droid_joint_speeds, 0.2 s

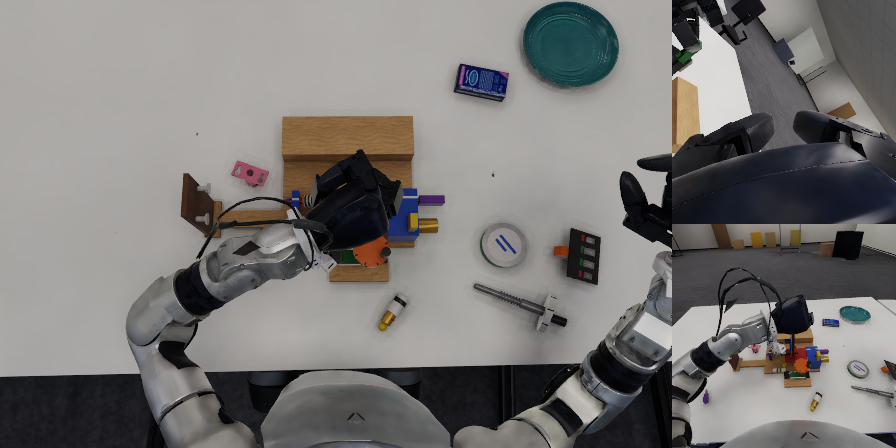R joints -16 -55 -26 -3 16 8 12, 317 -275 364, 57 82 -4, 46 -28 84, 15, tips -19 69 118, -18 99 118, -53 46 56. L joints -45 39 -39 -17 78 -17 -7, 352 1 233, 86 -1 -50, 1 -100 3, 22, tips 7 69 123, 13 107 121, 51 52 62. Camera 147 23 832, 22 1 -98, 3 -100 0

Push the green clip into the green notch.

[0.00, 0.00, 0.00, 0.00, 0.00, 0.00, 0.00, 0.80, 0.000, 0.000, 0.000, 0.000, 0.000, 0.000, 0.000, 0.000, 0.000, 0.04, -0.02, -0.03, 0.00, 0.05, 0.02, 0.03, 0.96, 0.000, 0.000, 0.000, 0.000, 0.000, 0.000, 0.000, 0.000, 0.000]
